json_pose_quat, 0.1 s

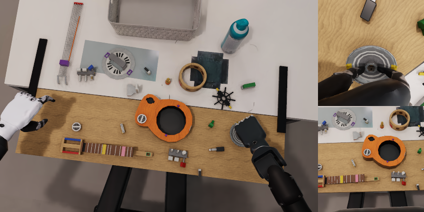R 445 -322 27, 2 -15 -99, 78 62 -8, 22, tips -17 95 167, -16 142 177, -33 104 137, -39 104 115, -53 104 115. L 406 333 175, 5 -52 -85, 91 -33 26, 60, tips 41 96 150, 42 176 145, 50 116 106, 63 116 91, 86 113 82. Camera 297 -33 1038, 20 3 -98, 14 -99 0
{"right": {"position": [0.445, -0.322, 0.027], "rotation": [0.040, 0.431, 0.899, -0.064], "gripper": 0.022, "thumb": [-0.017, 0.095, 0.167], "index": [-0.016, 0.142, 0.177], "middle": [-0.033, 0.104, 0.137], "ring": [-0.039, 0.104, 0.115], "little": [-0.053, 0.104, 0.115]}, "left": {"position": [0.406, 0.333, 0.175], "rotation": [0.242, 0.805, 0.527, -0.125], "gripper": 0.060, "thumb": [0.041, 0.096, 0.150], "index": [0.042, 0.176, 0.145], "middle": [0.050, 0.116, 0.106], "ring": [0.063, 0.116, 0.091], "little": [0.086, 0.113, 0.082]}}

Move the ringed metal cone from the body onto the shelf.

{"right": {"position": [0.445, -0.321, 0.025], "rotation": [0.046, 0.431, 0.899, -0.066], "gripper": 0.000}}
